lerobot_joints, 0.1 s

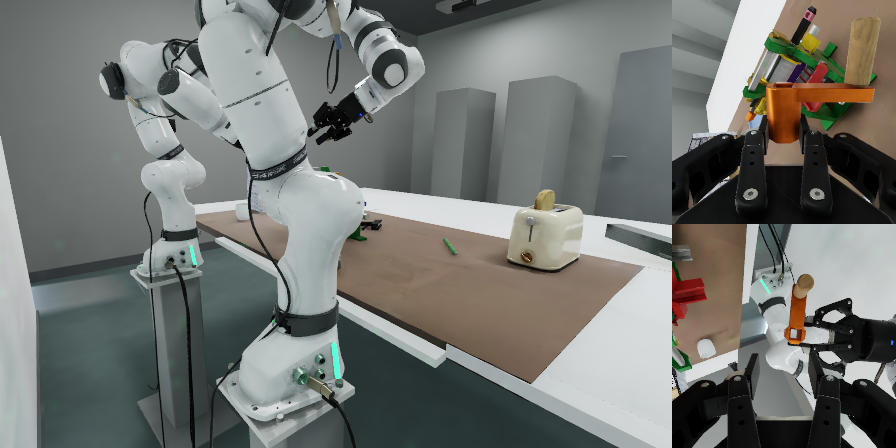R joints -7 -27 20 -128 59 77 97, 260 -81 359, -49 66 -57, -86 -26 44, 48. L joints -61 -25 -36 -135 45 98 -46, 175 23 300, 85 17 -50, -37 -48 -80, 31. Camera -346 -914 327, 62 75 -22, 77 -64 0
{"right_j1.pos": -6.7, "right_j2.pos": -26.7, "right_j3.pos": 19.6, "right_j4.pos": -128.4, "right_j5.pos": 59.0, "right_j6.pos": 76.5, "right_j7.pos": 97.2, "right_grip.pos": 54, "left_j1.pos": -60.6, "left_j2.pos": -25.2, "left_j3.pos": -35.9, "left_j4.pos": -134.8, "left_j5.pos": 45.3, "left_j6.pos": 98.0, "left_j7.pos": -46.5, "left_grip.pos": 35}

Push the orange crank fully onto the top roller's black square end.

{"right_j1.pos": -5.1, "right_j2.pos": -33.6, "right_j3.pos": 21.6, "right_j4.pos": -136.2, "right_j5.pos": 65.2, "right_j6.pos": 80.4, "right_j7.pos": 102.4, "right_grip.pos": 54, "left_j1.pos": -60.5, "left_j2.pos": -24.8, "left_j3.pos": -35.9, "left_j4.pos": -134.6, "left_j5.pos": 45.3, "left_j6.pos": 98.2, "left_j7.pos": -46.5, "left_grip.pos": 0}
